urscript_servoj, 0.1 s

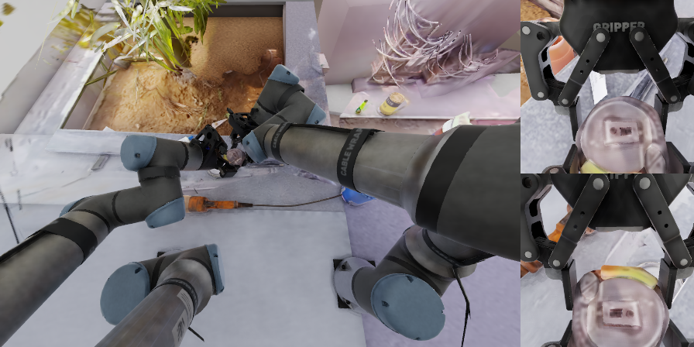R joints -48 -114 -108 -46 129 -86, 401 108 93, -40 50 -77, 78 63 0, 74. L joints -75 -75 -150 -29 58 62, 385 125 105, 36 -45 -81, -79 -62 -1, 74. Camera 116 4 648, 37 3 -93, 3 -100 -2
servoj([-0.8298, -1.9812, -1.8776, -0.8047, 2.2543, -1.5011]) # right
rq_move(40) # right
servoj([-1.3018, -1.3060, -2.6217, -0.5098, 1.0111, 1.0894]) # left
rq_move(40) # left

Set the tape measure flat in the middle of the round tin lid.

servoj([-0.8300, -1.9815, -1.8773, -0.8081, 2.2598, -1.5015]) # right
rq_move(156) # right
servoj([-1.3006, -1.3012, -2.6243, -0.5126, 1.0107, 1.0906]) # left
rq_move(157) # left
